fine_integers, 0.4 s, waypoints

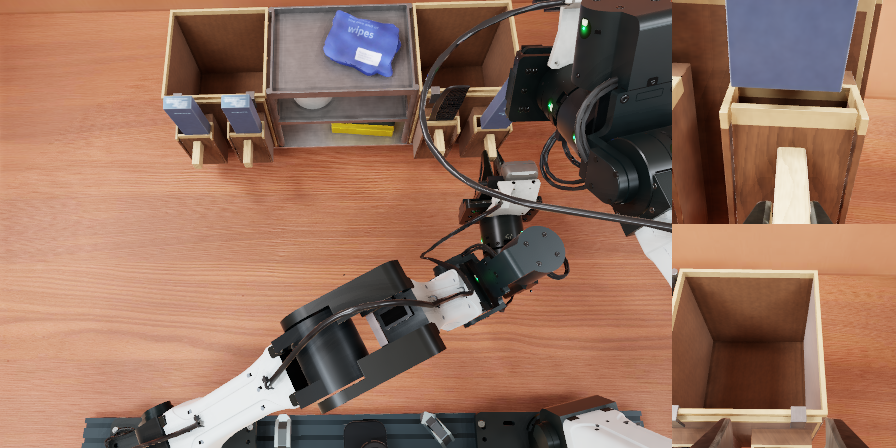R 408 -190 315, 82 -1 -58, 0 -100 1, 34. L 382 -192 118, 100 1 -4, 1 -100 4, 12. Camera 65 27 783, 32 1 -95, -1 -100 -2
40751,-19030,31460,27828,72,14385,3360,38190,-19156,11806,22464,521,21646,1151

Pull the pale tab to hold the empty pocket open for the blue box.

40588,-19200,31064,27939,15,14410,0,36627,-19355,10571,22653,140,21645,840
